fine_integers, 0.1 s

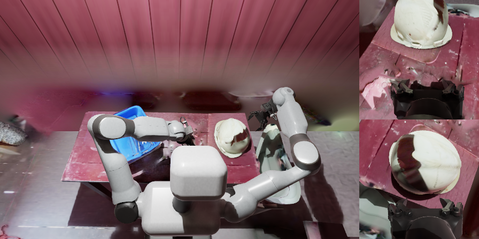R 500 -476 129, 1 18 -98, 91 41 8, 86. L 375 -107 100, 16 -49 -86, -96 -28 -2, 85. Camera -130 24 1178, 54 -2 -84, -1 -100 2
49996,-47571,12865,-16406,-25649,-2385,8579,37490,-10736,10025,22118,-16661,6300,8545

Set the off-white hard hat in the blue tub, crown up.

51150,-48368,10550,-16619,-24548,-1822,8684,37296,-12735,8820,22233,-16487,5972,8672
